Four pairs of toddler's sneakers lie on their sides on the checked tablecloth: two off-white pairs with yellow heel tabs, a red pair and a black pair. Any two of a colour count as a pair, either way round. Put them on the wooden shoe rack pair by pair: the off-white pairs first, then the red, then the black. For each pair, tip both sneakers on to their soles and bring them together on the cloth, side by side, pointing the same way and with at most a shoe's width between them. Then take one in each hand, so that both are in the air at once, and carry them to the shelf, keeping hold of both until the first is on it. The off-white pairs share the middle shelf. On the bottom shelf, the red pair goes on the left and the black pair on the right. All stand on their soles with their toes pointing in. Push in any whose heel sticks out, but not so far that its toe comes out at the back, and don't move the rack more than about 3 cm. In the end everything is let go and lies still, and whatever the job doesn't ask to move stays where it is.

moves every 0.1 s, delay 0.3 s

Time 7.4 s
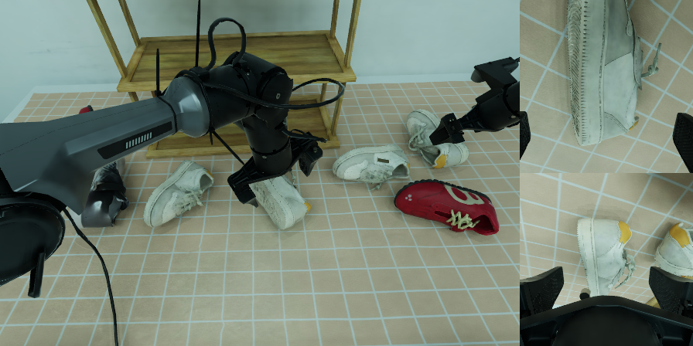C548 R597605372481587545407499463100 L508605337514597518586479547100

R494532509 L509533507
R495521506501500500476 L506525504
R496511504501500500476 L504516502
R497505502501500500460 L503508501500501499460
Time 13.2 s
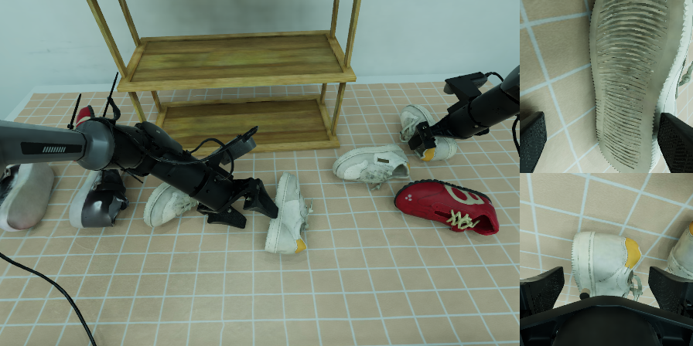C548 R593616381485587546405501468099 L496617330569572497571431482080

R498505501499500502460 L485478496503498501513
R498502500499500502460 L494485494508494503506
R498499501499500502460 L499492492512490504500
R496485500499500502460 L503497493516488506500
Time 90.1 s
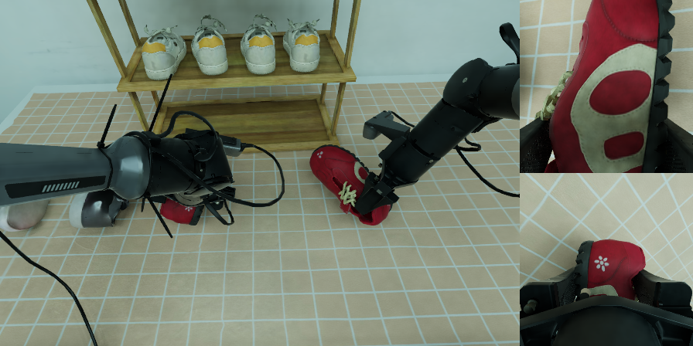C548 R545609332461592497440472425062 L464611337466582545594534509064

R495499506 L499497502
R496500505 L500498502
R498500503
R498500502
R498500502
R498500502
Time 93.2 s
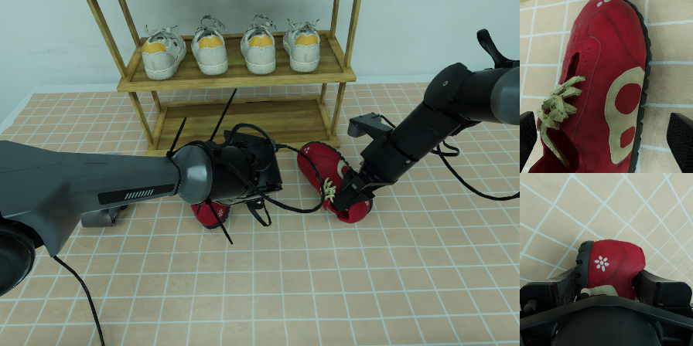C548 R537609333456590498434466433062 L480613341465580549593534510091

L502488494
L501493495
L501497496
L501498496
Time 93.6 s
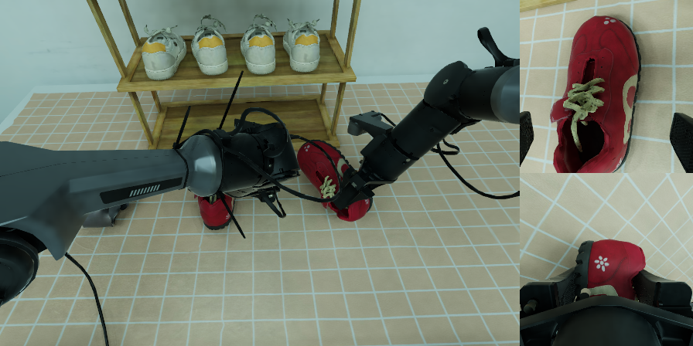C548 R537609334456590498434466433062 L483607340466580549593534509095

L501499497
L501499497
L501499497
L501499497
L501499497
L501499497
hold
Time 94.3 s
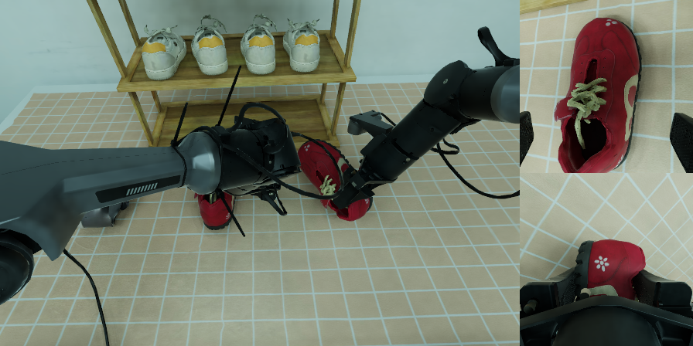C548 R537608334456590498434466433062 L483606340465581548593534509095

hold
hold
hold
R499500500 L498498497498502496500
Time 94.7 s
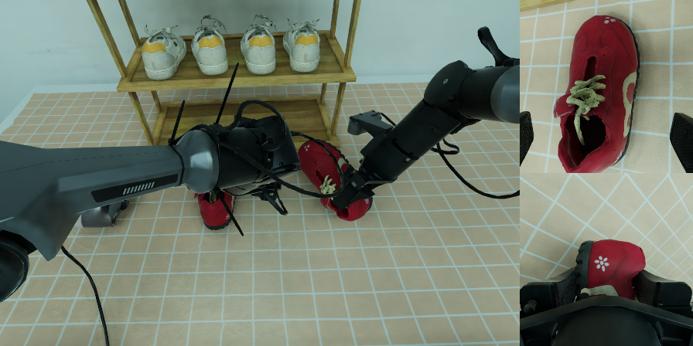C548 R537608334456590498434466433062 L483606339466581548594533509095

R497500500499501501490 L495496494496504493500
R488500501497505503490 L490499487491510480500
R479500502496508505490 L485504482488514468500
R468500502493512506490 L486509479494514458500
R461500503492515507490 L490511479501511452500
R457500504491517508490 L497512484511504457500
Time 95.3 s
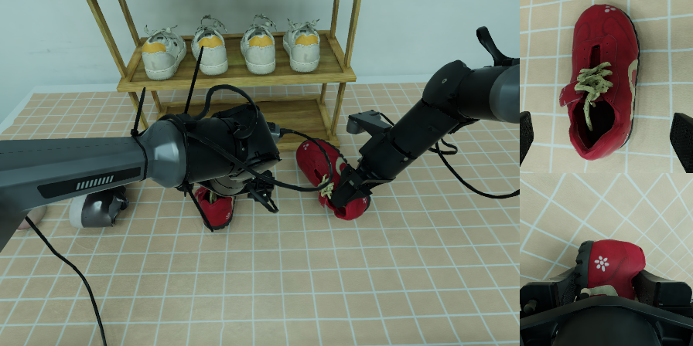C548 R534608334454589498432463437062 L479604334484589542598518499095

R456500505490518509490 L501509490519498464500
R451500507488520509490 L508506496522495475500
R466500506492514506490 L501505502521493489500
R462500506491516507490 L500507502525490497500
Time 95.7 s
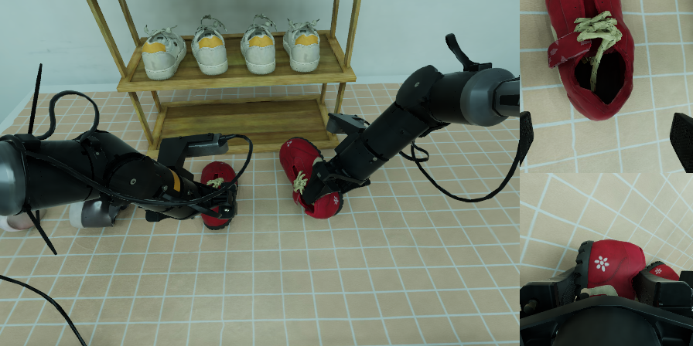C548 R521608334446584498426452453062 L476610326530584545595471491095

R457503506489518508490 L497513500529485510495
R448507508487522509490 L491521498532479521495
R459515506490517507490 L487520494529477529500
R474522504493512504490 L485515490526478530500
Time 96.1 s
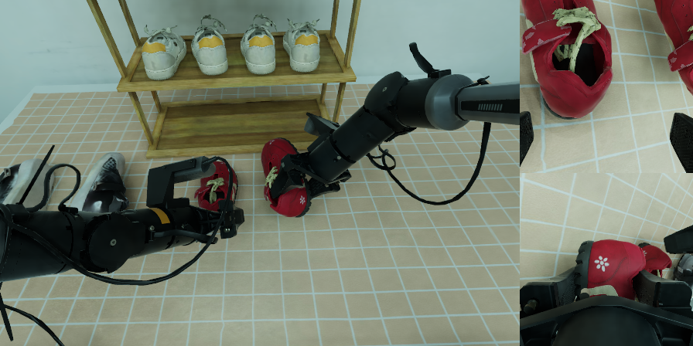C548 R507608336440580499423442474062 L481612324535566566592463488094

R490522504497506502490 L487506493519484523500
R498521503499503500490 L489501497513489515500
R504515500500500500514 L492498501507493507500
R508510498500499499513 L494498503504496504500
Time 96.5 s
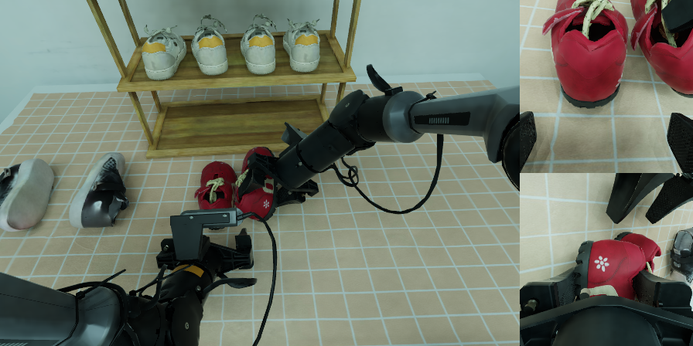C548 R495613337435576501424435492062 L480619320502551586600494501091

R516507498500499499517 L496499503503498503500
R525508500500500499507 L496499503503499503500
R532505500499500499508 L496499502503499502500
R536499500499500499505 L496499502502499502500
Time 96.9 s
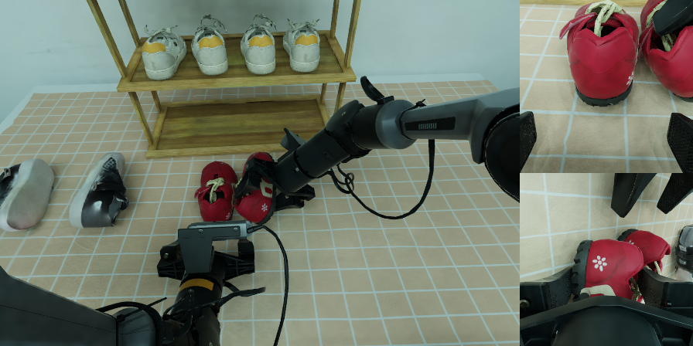C548 R496616338435576502424435492077 L478618320496548588600499506091

R536486496500500499510 L497499502502499502500
R536476493502500498508 L496499502502499502500
R532477486508505493511 L496499502502499502500
R528483480513510489507 L496499502502498502500
